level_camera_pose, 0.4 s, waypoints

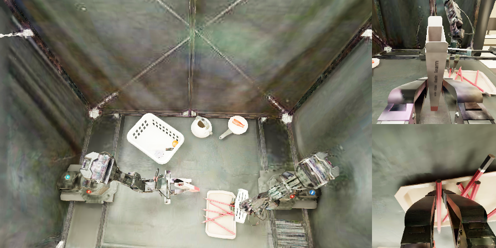R 231 1216 129, -24 97 8, -25 1 -97, 6. L 4 1105 202, 100 5 1, 1 0 -100, 16. Camera 1234, 0 90 44, 100 0 0
R558804282476597508475501403006 L501776301600505501501500400016

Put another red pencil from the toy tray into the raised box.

R558804282475597508475501403000 L501776301600505501501500400000
